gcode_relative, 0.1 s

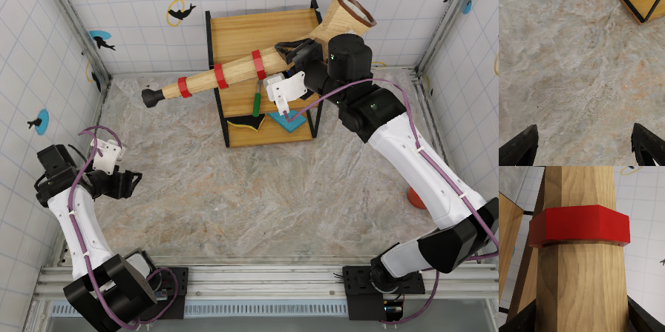R 379 -45 427, 76 61 -22, 12 21 97, 54. L 240 351 183, 63 -29 -72, -37 -93 5, 69. Camera -179 5 951, 49 3 -87, 0 -100 -4

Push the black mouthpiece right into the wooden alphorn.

T1 G91 G1 X4.4 Y1.7 Z3.8 A0.1 B-0.6 C0.1 S40.7
T2 G91 G1 X-0.2 Y-0.5 Z-0.6 A-0.1 B0.0 C-0.1 S69.7
